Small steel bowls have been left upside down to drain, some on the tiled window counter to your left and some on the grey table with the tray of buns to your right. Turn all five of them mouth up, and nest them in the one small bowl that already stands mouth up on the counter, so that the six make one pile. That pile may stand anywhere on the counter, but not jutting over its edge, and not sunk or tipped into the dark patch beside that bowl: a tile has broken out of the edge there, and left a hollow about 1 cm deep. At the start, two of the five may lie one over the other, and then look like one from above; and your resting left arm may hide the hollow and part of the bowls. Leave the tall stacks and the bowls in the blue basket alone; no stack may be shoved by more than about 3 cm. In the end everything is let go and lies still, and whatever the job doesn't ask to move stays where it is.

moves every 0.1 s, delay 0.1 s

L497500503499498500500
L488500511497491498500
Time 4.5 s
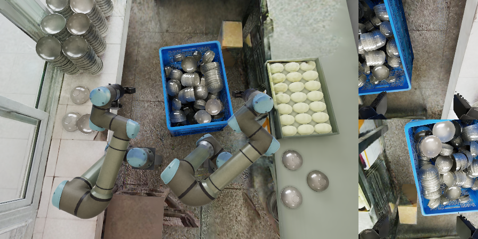C576 R584755353505587549400503504088 L418756360504588548400502505088

L474500522495482496500
L458502534492472494500
L441507543490464493500
L421514549489456491500
L402524548489451490500
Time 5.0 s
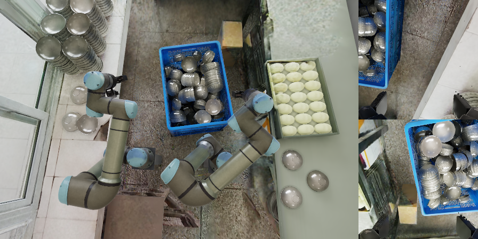C576 R584755353505587549400503504088 L402758373495592538406508467088

L383535542489447488500
L368547531489445488500
L357557516490445488500
L406540505493465493500
L406544493494467493500
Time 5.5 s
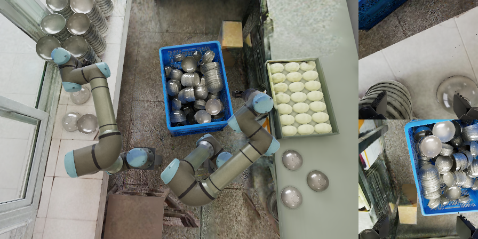C576 R584755353505587549400503504088 L347776387490598514461509408088

L402549482494465492500
L410545483495469493500
L424543477496473494500
L431542473496476495500
L419549465496471494500
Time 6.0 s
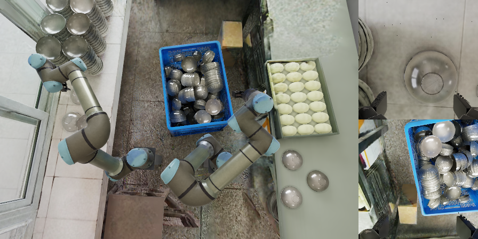C576 R584755353505587549400503504088 L311795380496600504506504400088

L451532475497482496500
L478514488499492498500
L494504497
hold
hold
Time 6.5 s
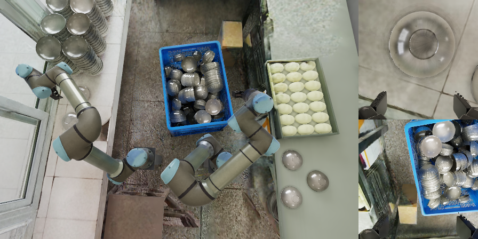C576 R584755353505587549400503504088 L294805372500600500527500404088

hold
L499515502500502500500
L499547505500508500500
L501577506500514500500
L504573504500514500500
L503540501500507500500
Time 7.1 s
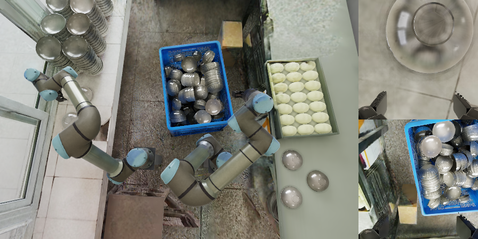C576 R584755353505587549400503504088 L293823373500600500516500401088

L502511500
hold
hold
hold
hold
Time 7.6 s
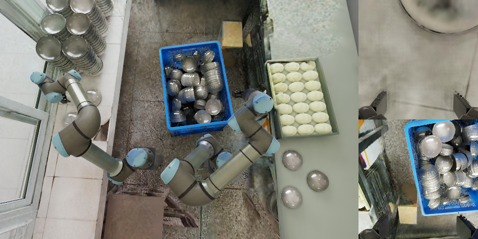C576 R584755353505587549400503504088 L294829373500600500513500401088

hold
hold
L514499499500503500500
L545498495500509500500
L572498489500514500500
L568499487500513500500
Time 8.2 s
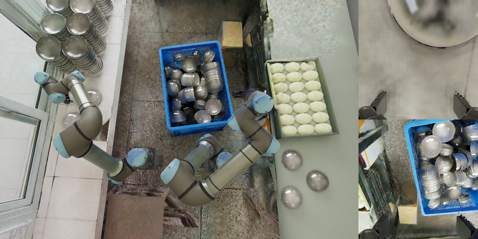C576 R584755353505587549400503504088 L303829372501600500507500400088

L536500492500507500500
L509499498
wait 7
L506501500
L512501500
L518500500
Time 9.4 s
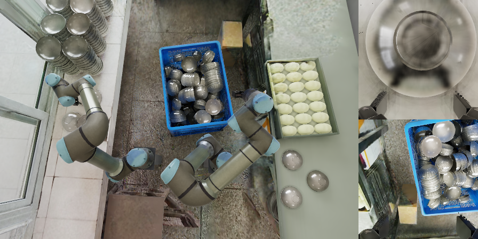C576 R584755353505587549400503504088 L317829369501600499498499400088

L515499500
L515499500
L515500500
L517499500
L514500500
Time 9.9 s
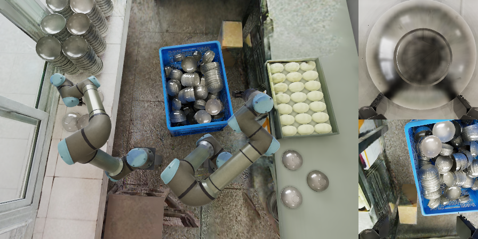C576 R584755353505587549400503504088 L324829369501600499498499400088

L515499500
L516500500
L518499500
L514500500
L514499500
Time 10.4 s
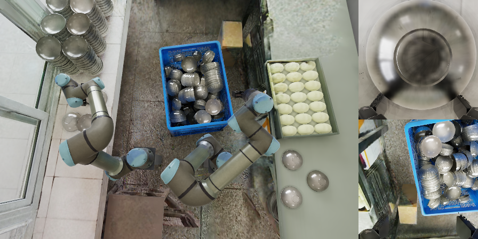C576 R584755353505587549400503504088 L331829369501600499498499400088

L515500500
L517499500
L515500500
L515499500
L515500500
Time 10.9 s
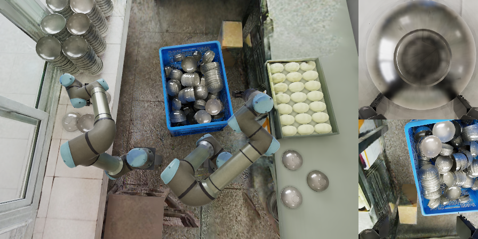C576 R584755353505587549400503504088 L337829369501600499498499400088

L517500500
L514500500
L515499500
L515499500
L518500500
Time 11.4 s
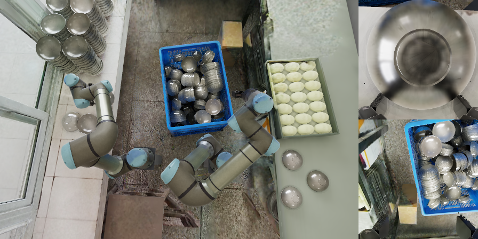C576 R584755353505587549400503504088 L344829369501600499498499400088

L515500500
L515500500
L515499499
L517500499
L514500500
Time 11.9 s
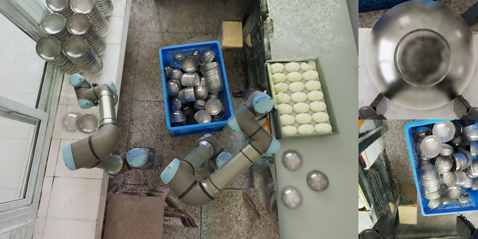C576 R584755353505587549400503504088 L351829369501600499498499400088

L507477501
L500453502500500501500
L506442513494502505472
L515452522488503509472
L527458531484505513474
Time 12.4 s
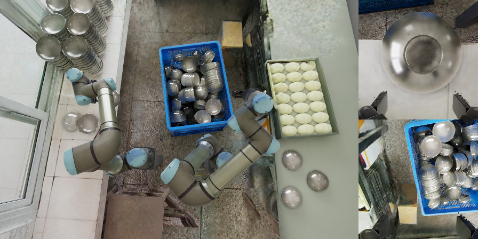C576 R584755353505587549400503504088 L354815371497600495497495400078

L528459530485505514490
L531455529487507515500
L531454528488507516500
L533451526489508517500
L533451525491508518500
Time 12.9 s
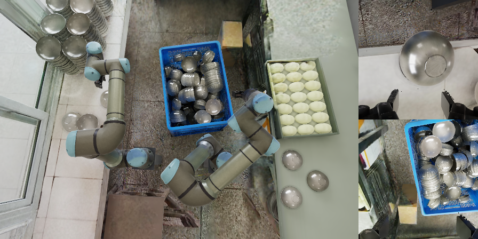C576 R584755353505587549400503504088 L367795384474593475491472404060

L534450523493509517500
L534449523494510517500
L522468515496506511500
L510486507499503505500
hold
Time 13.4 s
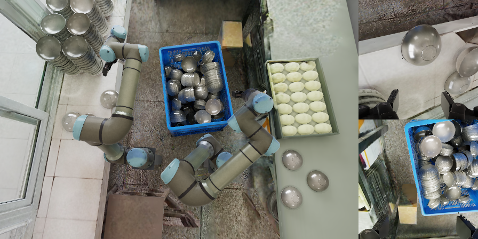C576 R584755353505587549400503504088 L380775393450582471488460409060

hold
hold
hold
L503514497495500503500
L510549488482502511500
L518591474465506523500
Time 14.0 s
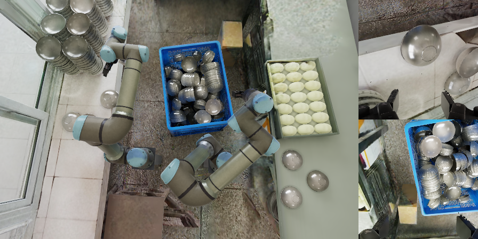C576 R584755353505587549400503504088 L380778392448580468489457410060

L522615458451514535500
L520610448445523545500
L516589447444532549500
L512563457447538548500
L510541472452538541500
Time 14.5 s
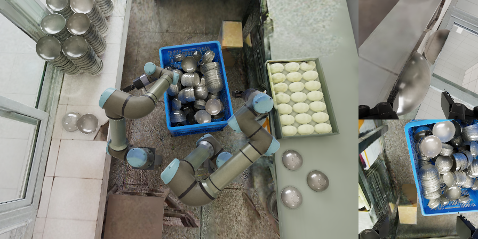C576 R584755353505587549400503504088 L389824371407491464519406473060

L509525485461533531500
L507514494475522519500
L504506498489511508500
L501502500497503502500
hold
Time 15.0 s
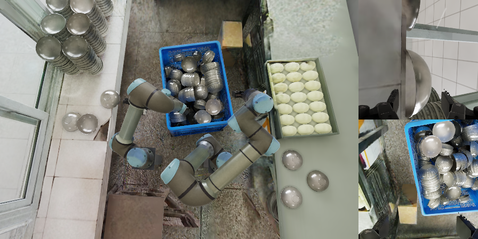C576 R584755353505587549400503504088 L391831367409458504542409498060

hold
hold
L494495501
L488489501
L482485501
L482485501
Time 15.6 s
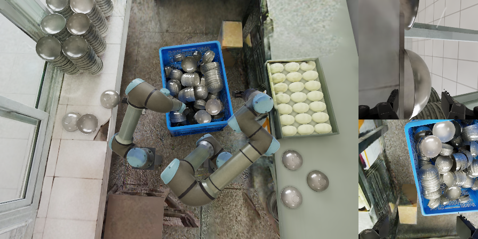C576 R584755353505587549400503504088 L389828367409458504542409498060

L482485501
L482484501
L486487501
L489491501
L495496501500500500460
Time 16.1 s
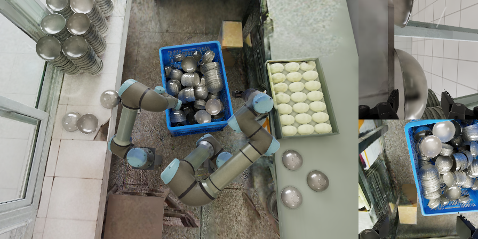C576 R584755353505587549400503504088 L381822367409458504542409498060

L497497500500500500460
L500499500500500500460
L500499500500500500460
L500499500500500500474
L500500500500500500476
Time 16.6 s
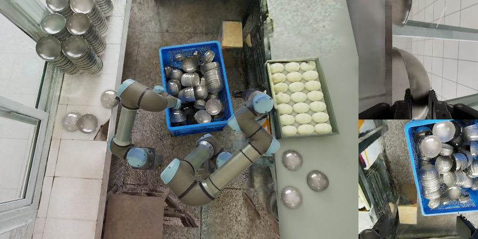C576 R584755353505587549400503504088 L380821367409458504542409498024

L500500500500500500476
L500492500500500500476
L499483500
L497476501
L496476501500500500479
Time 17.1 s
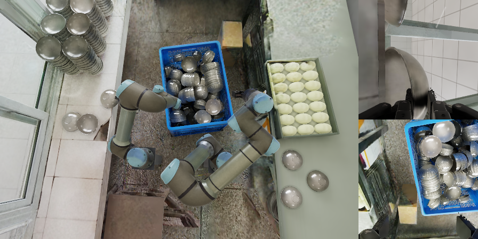C576 R584755353505587549400503504088 L380818368409458504542409498020

L494476501500500500481
L493476500500501500484
L491477500500501500486
L490478500500500500488
L488478501500500500490
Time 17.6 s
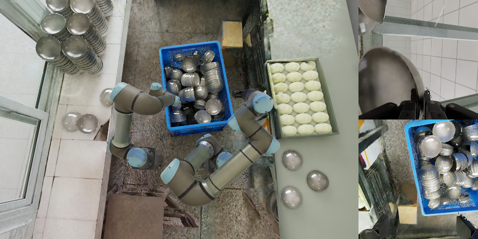C576 R584755353505587549400503504088 L377806368410458505542409498010

L487478501500500500491
L491469503504501498491
L494459505508500495491
L497463509514501492491
L495476511517501490491
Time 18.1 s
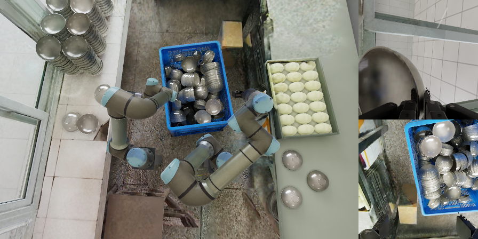C576 R584755353505587549400503504088 L373794369408461502539408492010

L496485513519502490491
L495485513519502490491
L497490508512501494491
L498495503506500497491
hold
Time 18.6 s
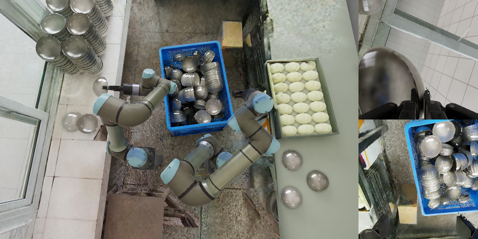C576 R584755353505587549400503504088 L371787374404473496527409469009

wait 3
L499500498502500500491
L494500491509498499491
L486499480519496498491
L479500468529493497491
L474501459538491497491
